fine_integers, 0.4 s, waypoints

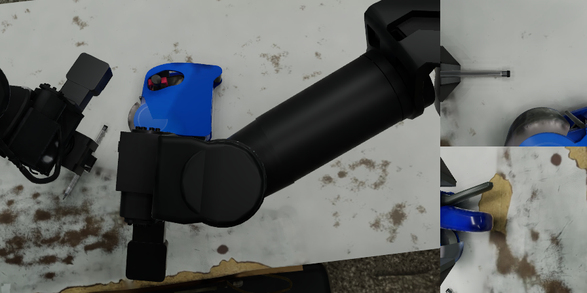R 306 79 86, 25 -5 -97, 21 98 0, 78. L 348 228 15, 0 0 -100, -56 -83 0, 7. Camera 156 22 758, 24 -3 -97, -13 -99 0
30573,7898,8592,3035,28650,-340,7844,34772,22767,1507,30064,-9113,-37,744

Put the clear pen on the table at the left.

30630,7824,7307,2967,28657,-348,4322,34789,22766,1408,30099,-8996,-32,3244
